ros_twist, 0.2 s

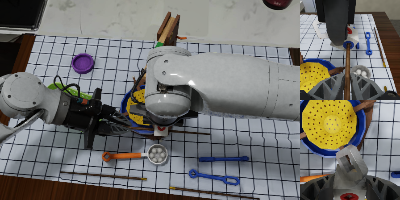R 322 -23 162, 9 1 -100, -1 -100 -1, 34. L 310 63 153, 0 -83 -55, -100 0 0, 5. Camera 88 -12 806, 42 3 -91, 8 -100 0

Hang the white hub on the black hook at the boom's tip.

right_twist: {linear: {x: 0.000, y: 0.000, z: 0.000}, angular: {x: 0.00, y: 0.00, z: 0.00}}
right_gripper: {position: 0.000}
left_twist: {linear: {x: 0.000, y: 0.000, z: 0.000}, angular: {x: 0.00, y: 0.00, z: 0.00}}
left_gripper: {position: 0.000}
